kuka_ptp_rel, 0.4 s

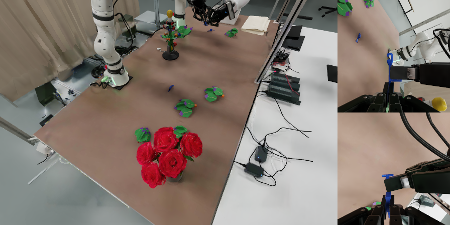R joints 31 15 25 -99 -38 125 -51, 475 0 347, 51 2 -86, 70 58 42, 9. L joints 26 64 -78 -93 -9 117 26, 472 28 331, -54 -77 -34, -50 -2 87, 3. Camera 859 -1159 866, -32 51 -80, 86 50 -3

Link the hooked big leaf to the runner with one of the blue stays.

R: GRIP(0.0)
L: PTP_REL {A1 -0.06, A2 0.02, A3 0.04, A4 0.12, A5 0.02, A6 -0.12, A7 0.05}
L: GRIP(18.1)
